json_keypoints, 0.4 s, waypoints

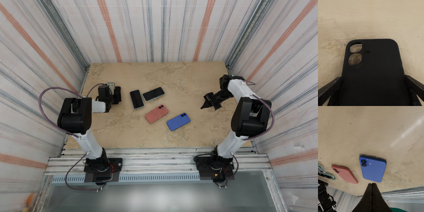R 299 -266 100, -4 53 -85, -86 -45 -23, 0. L 457 305 30, 79 0 -61, 0 -100 0, 75. Camera -114 -2 849, 50 0 -87, -1 -100 0
{"right": {"points": [304.1, -329.1, 202.4, 307.5, -261.6, 102.7, 290.2, -270.5, 98.1]}, "left": {"points": [362.5, 304.9, 103.0, 457.6, 257.2, 29.9, 457.4, 352.3, 29.6]}}

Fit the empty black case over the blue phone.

{"right": {"points": [304.0, -329.1, 202.4, 307.5, -261.6, 102.8, 290.2, -270.5, 98.1]}, "left": {"points": [310.5, 197.4, 179.1, 374.5, 134.5, 91.0, 400.6, 204.5, 91.8]}}
